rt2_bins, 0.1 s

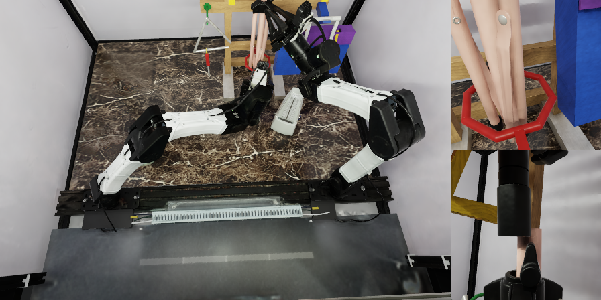R 405 -146 409, 63 62 48, 68 -73 6, 17. L 365 -140 183, 94 -27 -18, -29 -96 -3, 51. Camera -189 -3 878, 38 -1 -92, -4 -100 -1

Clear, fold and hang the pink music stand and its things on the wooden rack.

0 128 127 127 128 128 128 255 128 128 128 128 128 128 228
